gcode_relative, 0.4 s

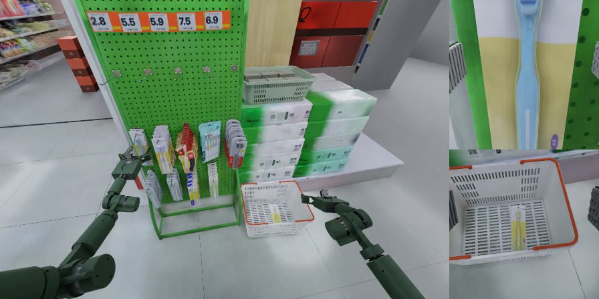R 665 -424 593, 74 -1 -67, -2 -100 0, 85. L 862 453 745, 100 1 0, 1 -100 0, 85. Base. Camera 110 2 1343, 77 1 -63, 1 -100 0

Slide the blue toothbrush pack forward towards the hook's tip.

T2 G91 G1 X4.1 Y0.7 Z-0.1
